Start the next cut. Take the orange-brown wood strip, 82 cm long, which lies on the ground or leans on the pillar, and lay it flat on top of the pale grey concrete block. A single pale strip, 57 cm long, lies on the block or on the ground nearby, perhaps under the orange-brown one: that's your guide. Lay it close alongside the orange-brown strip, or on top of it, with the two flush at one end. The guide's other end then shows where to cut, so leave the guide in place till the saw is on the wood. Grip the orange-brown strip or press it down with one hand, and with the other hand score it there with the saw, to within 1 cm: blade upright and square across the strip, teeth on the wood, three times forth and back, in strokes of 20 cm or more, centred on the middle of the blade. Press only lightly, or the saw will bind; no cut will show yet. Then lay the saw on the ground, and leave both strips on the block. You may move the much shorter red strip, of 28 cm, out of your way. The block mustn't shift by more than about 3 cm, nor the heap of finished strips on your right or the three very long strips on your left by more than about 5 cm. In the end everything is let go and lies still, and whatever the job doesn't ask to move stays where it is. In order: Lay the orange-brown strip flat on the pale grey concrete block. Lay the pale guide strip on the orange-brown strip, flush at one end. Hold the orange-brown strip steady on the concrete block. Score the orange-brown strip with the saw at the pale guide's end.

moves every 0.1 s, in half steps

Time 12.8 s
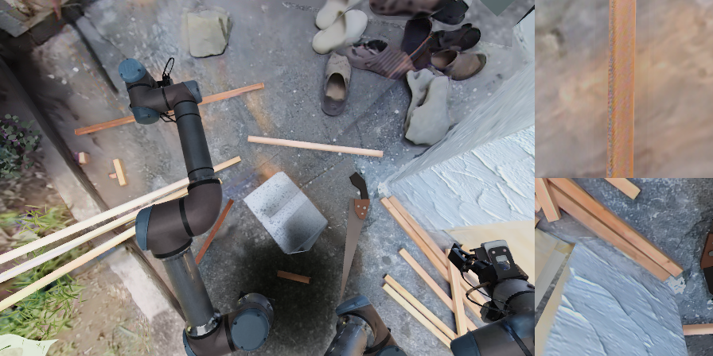C579 R636704242516587547403504524087 L398795382498600507526507404055

L489516512
L489514510
L491514510
L492512507
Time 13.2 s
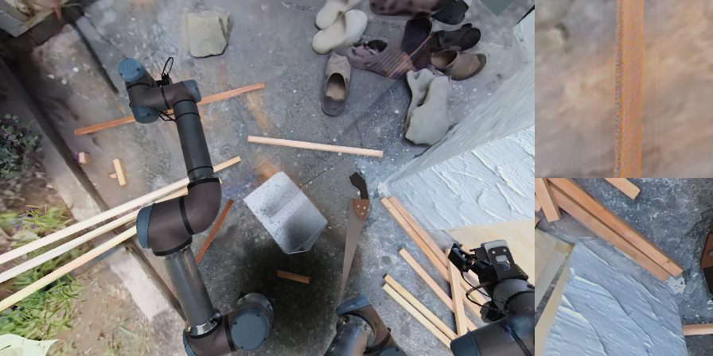C579 R636704242516587547403504524087 L397796383498600507526507404055

L492512507
L494510506
L494510506
L494510506
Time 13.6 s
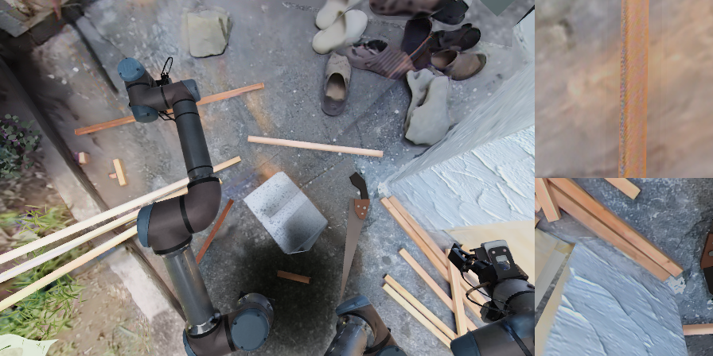C579 R636704242516587547403504524087 L396797384498600507526507404055

L495510504
L495508504
L495508504
L495508504
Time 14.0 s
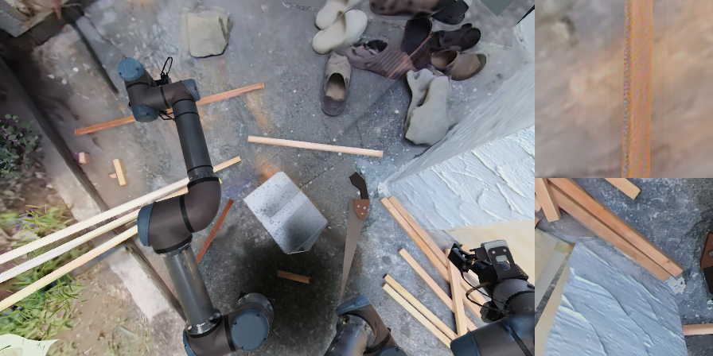C579 R636704242516587547403504524087 L396798385498600507526507404055

L495508504
L495508504
L496508506
L496508506
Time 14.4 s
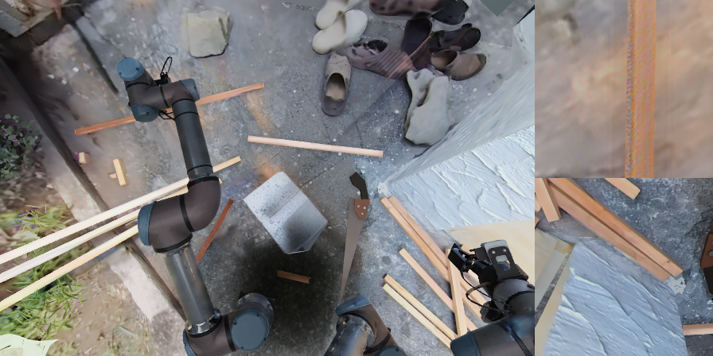C579 R636704242516587547403504524087 L395798385498600507526507404055

L495508504
L497508503
L496506501
L498504501
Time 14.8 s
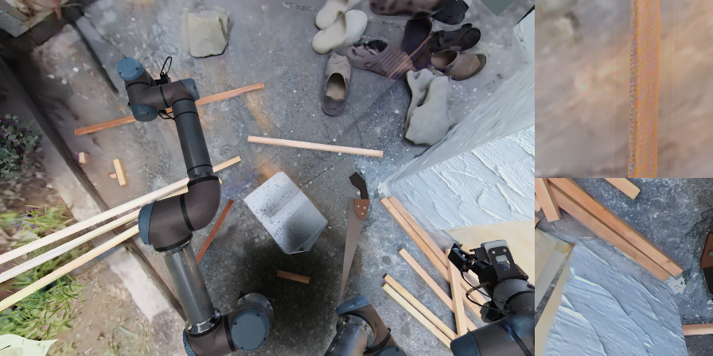C579 R636704242516587547403504524087 L395799386498600507526507404055

L498504501
hold
hold
hold
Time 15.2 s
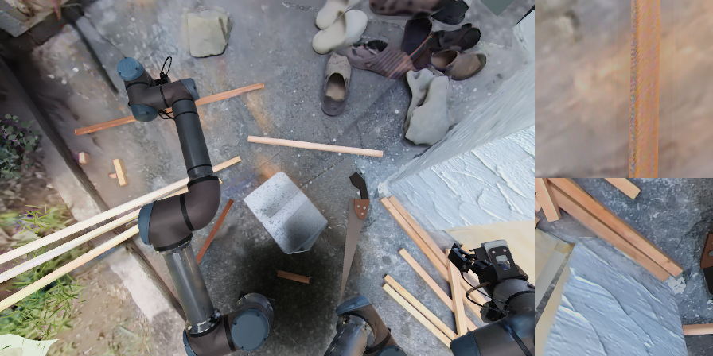C579 R636704242516587547403504524087 L395799386498600507526507404055

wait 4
L511506501
L520514502
L528520503
L537520504
